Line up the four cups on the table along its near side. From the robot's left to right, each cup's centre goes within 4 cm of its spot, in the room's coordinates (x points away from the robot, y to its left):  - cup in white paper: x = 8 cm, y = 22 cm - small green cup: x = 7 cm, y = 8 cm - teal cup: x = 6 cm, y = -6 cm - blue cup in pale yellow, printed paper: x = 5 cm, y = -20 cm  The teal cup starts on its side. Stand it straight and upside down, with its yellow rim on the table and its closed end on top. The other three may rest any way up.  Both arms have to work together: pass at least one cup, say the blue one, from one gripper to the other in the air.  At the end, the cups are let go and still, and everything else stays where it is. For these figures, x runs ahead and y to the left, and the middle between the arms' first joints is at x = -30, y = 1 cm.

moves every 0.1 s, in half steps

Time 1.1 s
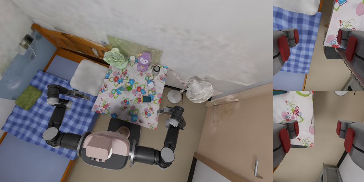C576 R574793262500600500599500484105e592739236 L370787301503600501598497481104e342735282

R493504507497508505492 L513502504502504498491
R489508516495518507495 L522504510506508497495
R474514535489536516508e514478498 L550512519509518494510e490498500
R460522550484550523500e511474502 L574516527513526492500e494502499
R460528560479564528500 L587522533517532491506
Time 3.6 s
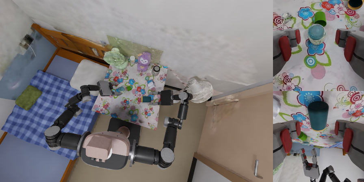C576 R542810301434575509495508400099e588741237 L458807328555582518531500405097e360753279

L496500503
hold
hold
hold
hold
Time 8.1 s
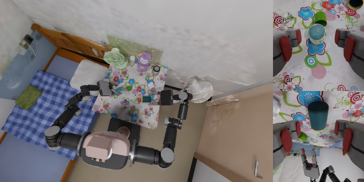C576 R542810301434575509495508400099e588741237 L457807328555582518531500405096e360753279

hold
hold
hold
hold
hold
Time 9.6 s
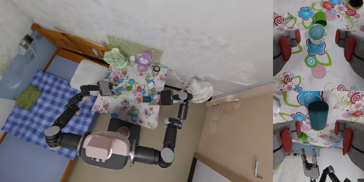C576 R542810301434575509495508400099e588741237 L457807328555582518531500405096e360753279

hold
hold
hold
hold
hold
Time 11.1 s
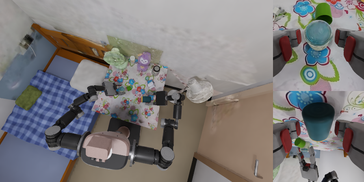C576 R533826303434575509494508400085e583749236 L465823332555582519531501405081e365758276

R492512499500498500460 L506514501500500500460
R496504501500500500460 L502506502500500500460
R500502502500500500460 L500502500500500500463
R500502500500500500460 L500500500500500500465
R500500500500500500460 L500500500500500500466
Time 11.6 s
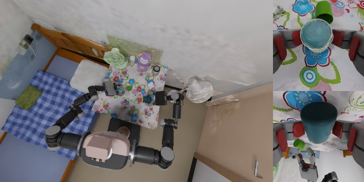C576 R532827303434575509495508400052e582749237 L465824332555582519531501405045e366758275

L500500500500500500466
L500500500500500500466
hold
hold
R500486500
R500470498
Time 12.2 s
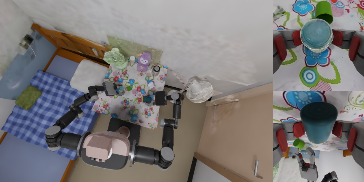C576 R532825303434575509495507400052e582749237 L465824332555582519531501405045e366758275

R491444497487512498490
R482424493475524498490
R465446488459542497490
R454478482440560496490
R447492479436562495490
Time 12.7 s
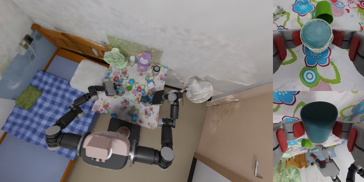C576 R525814299438579503458470414052e577749239 L465824332555582519531501405045e366758275

R447492479436562495490
R447490479434562496490
R447492479434562496490
R447490477434564496490
R447492477435564498490
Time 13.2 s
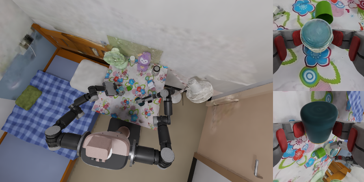C576 R512812293440579489423439484052e565743245 L465824332555582519531501405045e366758275

R447492479435564498490
R447492477434564496490
R449492477434562496490
R449492479434562496490
R451492478438560497490
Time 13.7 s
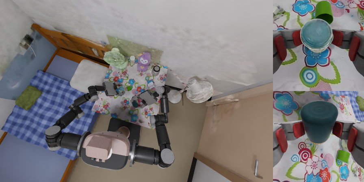C576 R498810287433572480436459565052e559739247 L465824332555582519531501405045e366758275

R453492478440558496490e474536488
R458496481447552497490
R463498484453546498490
R469518487463536498490
R476538488473528499490
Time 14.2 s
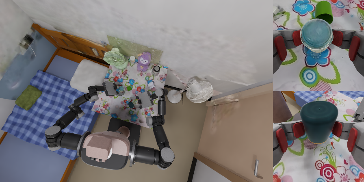C576 R489812283426565481471496596053e553747244 L465824332555582519531501405045e366758275

R486544492486514499490
R495542497494504501490
R502530498
R502518498
R500508500
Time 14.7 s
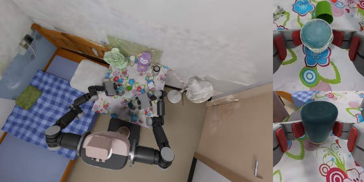C576 R487819282425564481476501597053e553750243 L465824332555582519531501405045e366758275

hold
hold
hold
R500500500500500500540
R500500500500500500540
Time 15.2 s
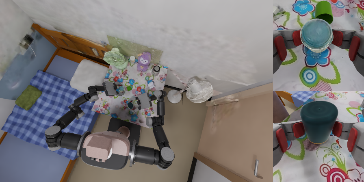C576 R487820282425564481476501597068e553750243 L465824332555582519531501405045e366758275

R500500500500500500540
R502500500500500500516
R502500500500500500514
R500498500500500500505
R507490503 L502486500
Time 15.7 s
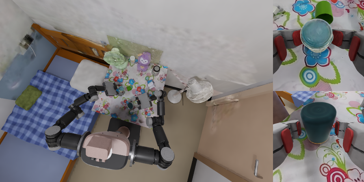C576 R488819282425564481476501597098e553750243 L465824332554582519531501405045e366758275

R511480504 L502472500
R528456509 L516442497495494493490
R543438511 L528416495489486486490
R558428530505512507500 L561418489480468467490
R567424543509522517500 L590432482469454453490
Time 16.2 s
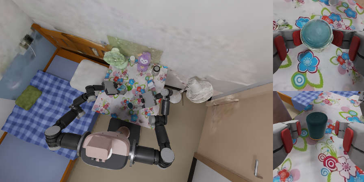C576 R498805286422561486480498598098e558747244 L475807331565573520546483413045e368758274

R560444552512532524500 L597446474465452449490
R553462556515540528500 L597448474466452449490
R550470554516542530500e514576451 L589456474470456455490
R549470556516542532500e510568452 L579462476472462458490
R549474556516542532500 L554474482481474471490
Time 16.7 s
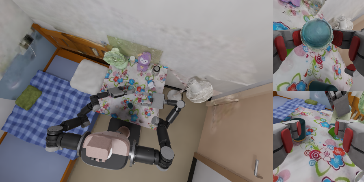C576 R511794301410537524519484597098e563761234 L497795326580550532559440446045e378775256

R547472557516542532500 L532486486489484484490
R522480555513534526500 L515492493495494493490e499504494
R498490555510528521500 L505500495e484498513
R480498536504514511500
R475504519
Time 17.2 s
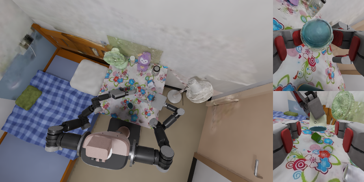C576 R514791314414518548545481587098e556769227 L500794324581547534558435451045e380777253

R485502507
R496500501
hold
hold
R489502506
R479504510
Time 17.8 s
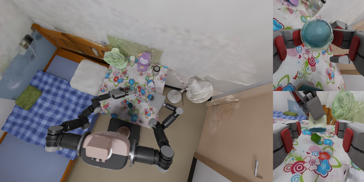C576 R512791316414518548545481587098e554769228 L500794324581547534558435451045e380777253

R461508519
R446512530
R444512528
R449510523
R459508520
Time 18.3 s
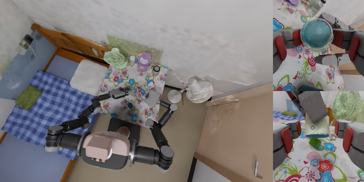C576 R500794322414518548545481587098e548768229 L500794324581547534558435451045e380777253

R468506516
R479504510500500500460
R487502506500500500460
R492502503500500500460
R496500499500500500460
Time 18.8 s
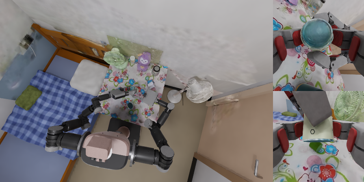C576 R495795324414518548545481588047e546767229 L500793324582547534558434451045e380777253

R500500498500500500460
R500500500500500500465
R500500500500500500465
R500500500500500500465
L498500502500500500540
L498500502500500500540
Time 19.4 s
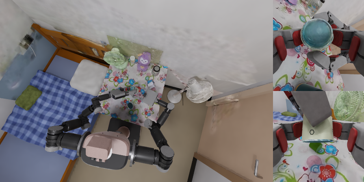C576 R495795324414518548545481587045e546767229 L500793324582547534558434451060e380777253

L498500500500500500540
L498500500500500500523
L498500500500500500522
L500500500500500500508e488498510
L491494496e483500509
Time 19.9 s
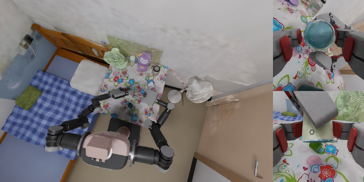C576 R495795324414518548545481587045e546768229 L499794324581547534558435452095e377777254

Re507510493 L482490493502500502506
R503502495508498497490e514514489 L460476483
R506506489517494493490 L440464474500500500505
R512512476536486485490 L425496491518514509500
R518516464551478477490 L416530507536526520500
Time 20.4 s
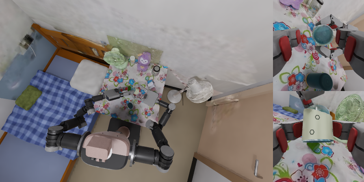C576 R496796321412516545535459584045e552770227 L486790321582548533557443441096e367778256

R524520455562474471490 L422570532548534528500
R526522451572470469490 L443592547554540529500
R527522448574468468490 L452592549546534528500
R529522448573468467490 L460578540539528524500
R527522448575470466490 L474548527527520515500
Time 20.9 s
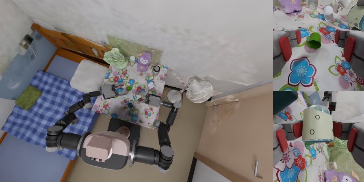C576 R503801308406518530495408540045e568768227 L473810331580553529542487410096e347772263

R527522448575470466490 L483532517516512509500
R527522448573468467490 L493514507507506503500
R525522449573468467490 L496506503
R525522449576468468490
R525522449576468468490
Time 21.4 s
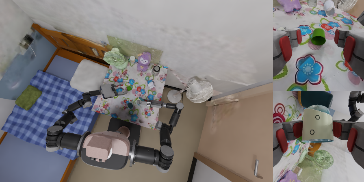C576 R509807294407531519465414464045e574770223 L472813332580554528538492408095e345770264

R525522449575470466490
R525522447575470466490
R523522449572470469490
R522520453566472470490
R519520458558476473490
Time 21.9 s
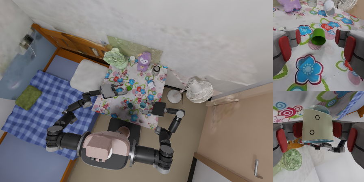C576 R516812281413545520464469412045e573777212 L472813332580554528538492408096e345770264

R518520462553478478490
R513536471540484483490
R510552478526490487490
R504550487513494494490
R501542496
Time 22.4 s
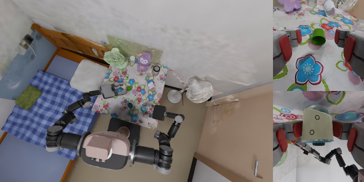C576 R519822275417550523473499404045e572782203 L472813332580554528538492408096e345770264

R500528498
R500516498
R500508500
hold
hold
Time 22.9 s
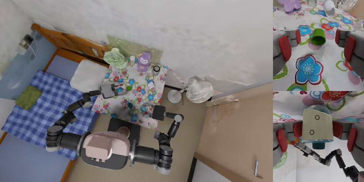C576 R519825275417550523473499404045e572782202 L472813332580554528538492408096e345770264

hold
hold
hold
hold
hold
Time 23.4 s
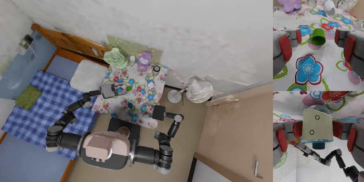C576 R519825275417550523473499404045e572782202 L472813332580554528538492408096e345770264

hold
hold
hold
hold
hold
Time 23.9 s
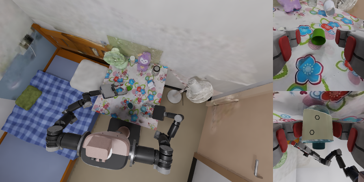C576 R519825275417550523473499404045e572782202 L472813332580554528538492408096e345770264

hold
hold
hold
hold
hold
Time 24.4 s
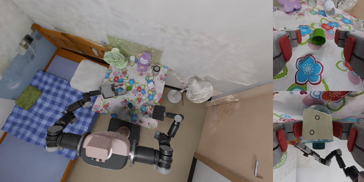C576 R519825275417550523473499404045e572782202 L472813332580554528538492408096e345770264

hold
hold
hold
hold
hold
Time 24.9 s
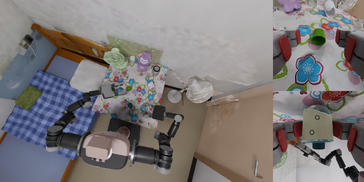C576 R519825275417550523473499404045e572782202 L472813332580554528538492408096e345770264

hold
hold
hold
hold
hold
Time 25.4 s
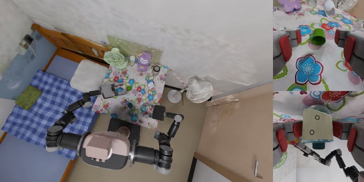C576 R519825275417550523473499404045e572782202 L472813332580554528538492408096e345770264

hold
hold
hold
hold
hold
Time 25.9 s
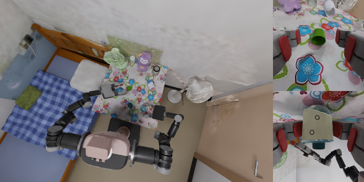C576 R519825275417550523473499404045e572782202 L472813332580554528538492408097e345770264

hold
hold
hold
hold
hold
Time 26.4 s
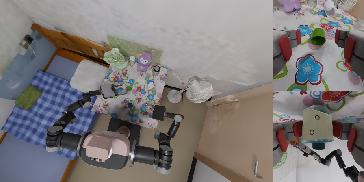C576 R519825275417550523473499404045e572782202 L472813332580554528538492408097e345770264

hold
hold
hold
hold
hold
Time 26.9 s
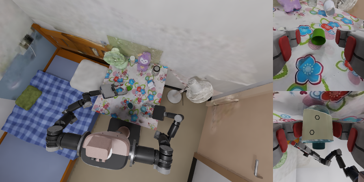C576 R519825275417550523473499404045e572782202 L472813332580554528538492408097e345770264

hold
hold
hold
hold
hold
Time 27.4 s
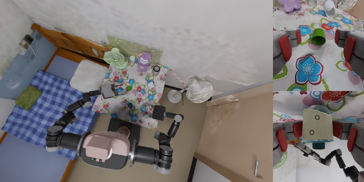C576 R519825275417550523473499404045e572782202 L472813332580554528538492408097e345770264

hold
hold
hold
hold
hold
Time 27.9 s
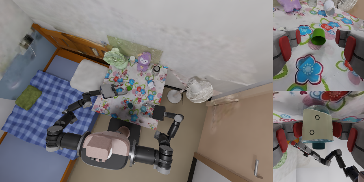C576 R519825275417550523473499404045e572782202 L472813332580554528538492408097e345770264

hold
hold
hold
hold
hold
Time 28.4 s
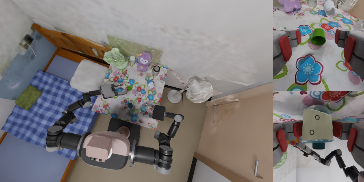C576 R519825275417550523473499404045e572782202 L472813332580554528538492408097e345770264

hold
hold
hold
hold
hold
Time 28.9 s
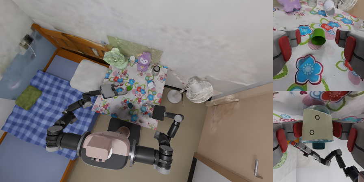C576 R519825275417550523473499404045e572782202 L472813332580554528538492408097e345770264

hold
hold
hold
hold
hold
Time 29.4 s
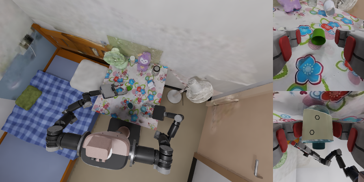C576 R519825275417550523473499404045e572782202 L472813332580554528538492408097e345770264

hold
hold
hold
hold
hold
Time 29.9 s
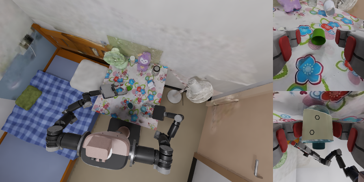C576 R519825275417550523473499404045e572782202 L472813332580554528538492408097e345770264

hold
hold
hold
hold
hold
hold
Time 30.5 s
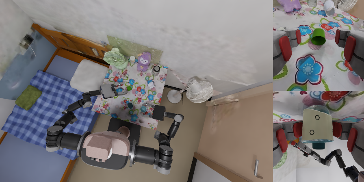C576 R519825275417550523473499404045e572782202 L472813332580554528538492408097e346771264

hold
R500500500500500500540 L508506501500500500485
R500498500500500500540 L515514503500500500488
R502500500500500500540 L530528507
R500500500500500500522 L540540509
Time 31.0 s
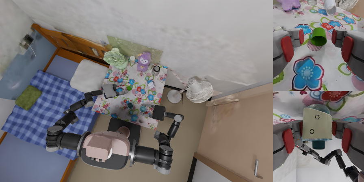C576 R519825275417550523473499404083e572782202 L476818333579554528538492408080e349771264

R500500500500500500520 L540542509
R502498500500500500508 L534538508
R510490498 L526530508
R516480497 L521524506
R537458491 L513516504500500500460
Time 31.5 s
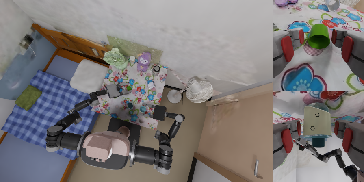C576 R521822274416550522473498404097e574781203 L483826335579554529538492408067e357772264

R556438486 L509510503500500500460
R554432494506496477500 L504504501500500500460
R541434503512490455500 L502500500500500500480
R522450522517486446500 L500500500500500500480
R513470538518486442500 L500500500500500500483
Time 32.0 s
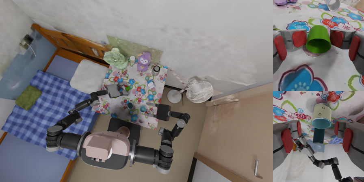C576 R532808275435572522481513403097e581773213 L484827336579554529538493408024e358772265

R509480551518486442500 L500500500500500500483e507506493
R511484561516486442500 L500500500500500500483e507506493
R510488569516484442500
R511492575516484440500
R514494579516486440500e451440576
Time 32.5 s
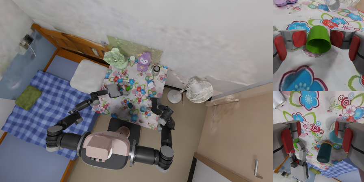C576 R536805292478593528506530405097e577759234 L484826336579554529538493408024e359772264

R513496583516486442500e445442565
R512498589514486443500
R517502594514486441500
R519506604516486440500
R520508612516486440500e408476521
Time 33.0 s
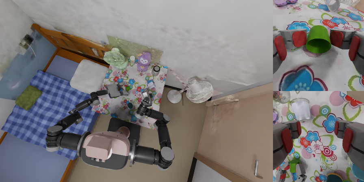C576 R541807318524588541535531412098e561745247 L484826336579554529538493408024e359772264

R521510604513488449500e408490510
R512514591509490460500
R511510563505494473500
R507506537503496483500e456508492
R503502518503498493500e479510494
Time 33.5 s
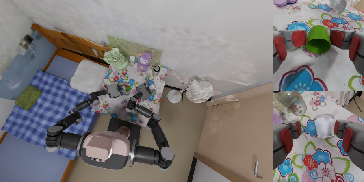C576 R544809336544575549550525417098e544744247 L484826336579554529538493408024e359772264

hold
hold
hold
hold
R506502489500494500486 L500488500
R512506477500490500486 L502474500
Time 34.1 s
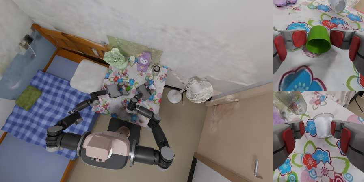C576 R544809335543575551552526418081e546747246 L484825335579554528538492408024e358772264

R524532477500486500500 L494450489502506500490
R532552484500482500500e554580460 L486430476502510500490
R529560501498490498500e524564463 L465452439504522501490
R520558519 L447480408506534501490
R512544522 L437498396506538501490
